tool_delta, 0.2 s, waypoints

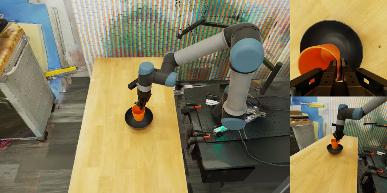R -14 1008 786, -7 99 -9, 63 12 77, 6. Camera 1140, 0 76 65, 100 0 0

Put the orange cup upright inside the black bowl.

R501504518500500500494
